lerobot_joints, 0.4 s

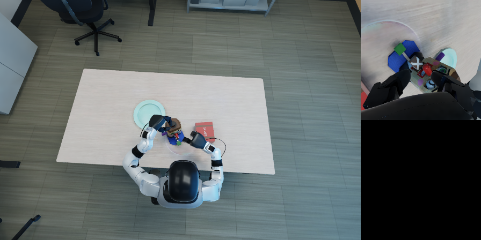R joints -25 -26 0 -2 -49 -53 0, 259 -16 170, 21 63 -75, 5 76 65, 32, tips -10 63 130, -11 101 129, -47 41 57. L joints -47 52 -18 -25 6 38 -22, 323 89 247, 1 -58 -81, 90 -36 26, 9, tips 1 76 120, 1 92 126, 45 46 56. Camera 65 16 1132, 32 1 -95, 8 -100 1
{"right_j1.pos": -24.6, "right_j2.pos": -25.7, "right_j3.pos": 0.1, "right_j4.pos": -1.6, "right_j5.pos": -49.5, "right_j6.pos": -53.3, "right_j7.pos": 0.1, "right_grip.pos": 33, "right_thumb_x.pos": -9.6, "right_thumb_y.pos": 63.3, "right_thumb_z.pos": 130.2, "right_index_x.pos": -11.0, "right_index_y.pos": 101.0, "right_index_z.pos": 129.4, "right_middle_x.pos": -47.3, "right_middle_y.pos": 40.7, "right_middle_z.pos": 57.2, "left_j1.pos": -47.1, "left_j2.pos": 51.9, "left_j3.pos": -17.7, "left_j4.pos": -25.0, "left_j5.pos": 6.0, "left_j6.pos": 37.9, "left_j7.pos": -21.5, "left_grip.pos": 10, "left_thumb_x.pos": 1.0, "left_thumb_y.pos": 76.5, "left_thumb_z.pos": 119.8, "left_index_x.pos": 0.5, "left_index_y.pos": 92.4, "left_index_z.pos": 125.9, "left_middle_x.pos": 45.0, "left_middle_y.pos": 46.1, "left_middle_z.pos": 56.2}

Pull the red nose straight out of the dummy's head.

{"right_j1.pos": -29.9, "right_j2.pos": -25.8, "right_j3.pos": 2.5, "right_j4.pos": -5.7, "right_j5.pos": -68.4, "right_j6.pos": -58.9, "right_j7.pos": -8.7, "right_grip.pos": 30, "right_thumb_x.pos": -9.6, "right_thumb_y.pos": 63.2, "right_thumb_z.pos": 130.2, "right_index_x.pos": -11.1, "right_index_y.pos": 101.1, "right_index_z.pos": 129.4, "right_middle_x.pos": -47.3, "right_middle_y.pos": 40.7, "right_middle_z.pos": 57.2, "left_j1.pos": -60.5, "left_j2.pos": 54.1, "left_j3.pos": -29.7, "left_j4.pos": -20.0, "left_j5.pos": 13.4, "left_j6.pos": 38.9, "left_j7.pos": -27.9, "left_grip.pos": 6, "left_thumb_x.pos": 1.2, "left_thumb_y.pos": 75.8, "left_thumb_z.pos": 120.0, "left_index_x.pos": 0.7, "left_index_y.pos": 93.1, "left_index_z.pos": 126.1, "left_middle_x.pos": 45.0, "left_middle_y.pos": 46.1, "left_middle_z.pos": 56.2}
